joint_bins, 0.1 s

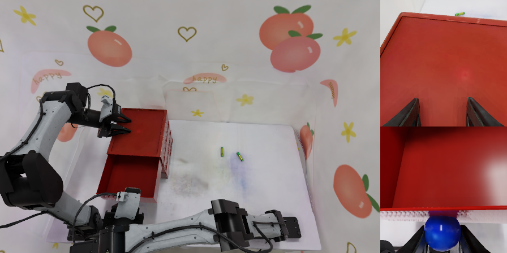R joints 99 130 124 -76 48 105, 51 169 183, 72 21 -66, -2 -95 -32, 29. L joints 4 95 82 -74 57 87, 312 191 229, 9 -83 -55, -99 -10 0, 41. Camera -89 -44 866, 52 2 -85, -1 -100 -2

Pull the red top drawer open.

129 127 128 126 127 128 64 128 128 128 128 128 128 104
